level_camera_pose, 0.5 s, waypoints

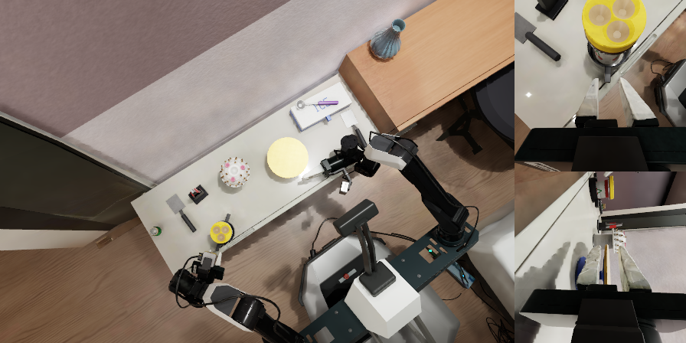R 176 1345 179, -91 3 -42, -7 -99 9, 29. L -153 1348 -96, 18 73 66, 97 -3 -24, 31. Camera 1418, 0 99 15, 100 0 0
R544836295409503458493401509029 L462837226518573566597497476031

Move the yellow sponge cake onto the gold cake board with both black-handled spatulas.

R552825292404514475478409534030 L454827230495582557600500509041
